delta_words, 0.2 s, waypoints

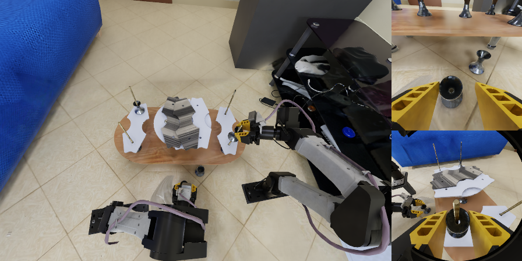R 225 520 309, -88 39 27, 30 1 95, 35. L 12 769 122, 11 41 91, 99 -6 -10, 58. Camera 835, 7 86 50, 100 -8 0

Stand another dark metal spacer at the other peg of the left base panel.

R right 2 down 54 near 4 tipaway 1 ccw 1 tipleft 1 close 35 L left 11 down 5 away 5 ccw 1 tipleft 3 open 1
